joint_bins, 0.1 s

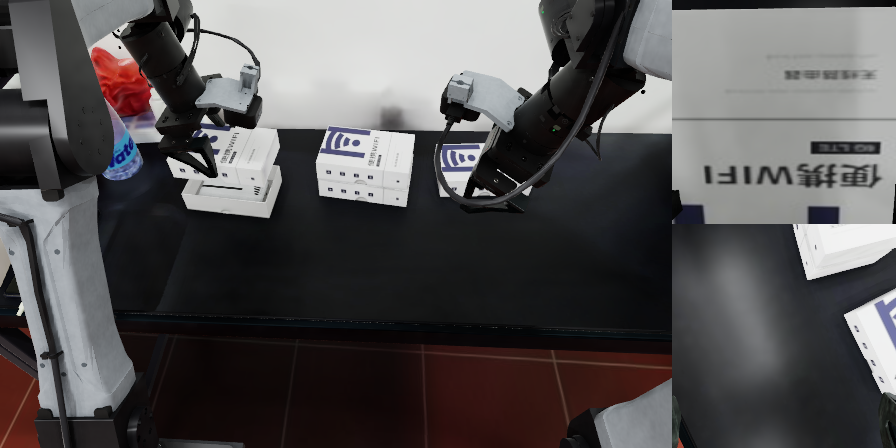R joints 5 87 73 -60 -20 -60, 315 -143 155, 22 36 -91, 92 -39 7, 97. L joints 3 122 108 -76 15 101, 413 211 102, 1 -26 -97, -99 12 -5, 86. Camera -88 -4 548, 63 6 -77, 6 -100 -3

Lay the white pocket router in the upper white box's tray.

124 127 127 127 127 125 254 128 128 128 128 128 128 193
